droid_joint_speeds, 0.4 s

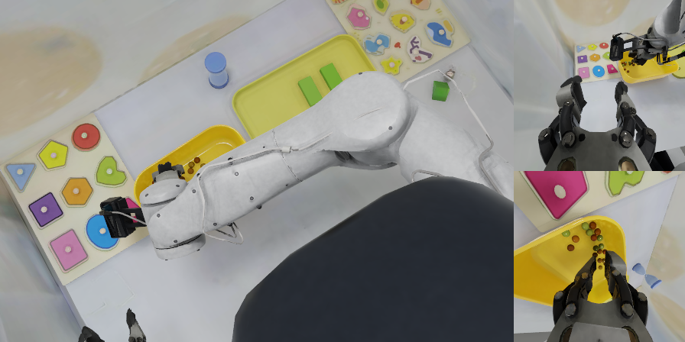R joints -12 -94 -18 -72 -37 16 72, 420 69 51, 41 -5 -91, 88 -25 41, 15. L joints 113 -4 -37 -139 19 48 50, 245 260 185, 92 -17 -34, -18 -98 0, 54. Camera 191 24 1025, 16 -10 -98, -55 -84 0

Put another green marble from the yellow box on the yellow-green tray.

[-0.01, -0.07, -0.09, 0.11, 0.06, 0.01, -0.09, 0.88, 0.00, 0.00, 0.00, 0.00, 0.00, 0.00, 0.00, 0.55]
